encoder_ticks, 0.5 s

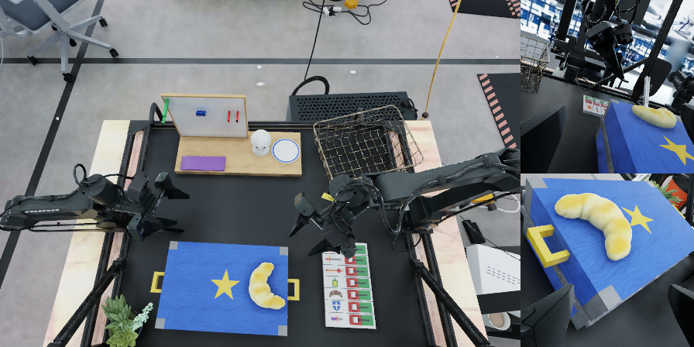R joints 6 75 48 -10 -24 -46, -104 -88 186, -47 70 -53, 58 70 41, 65. L joints 4 1 2 4 13 -21, -23 221 204, -16 -98 8, -92 18 35, 80. Camera -248 13 910, 42 0 -91, 0 -100 0
2117,2898,2599,1938,1777,1529,65,2098,2060,2066,2092,2195,1804,80

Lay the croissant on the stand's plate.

2263,3355,3307,1371,1918,1208,65,2098,2060,2066,2092,2195,1804,80
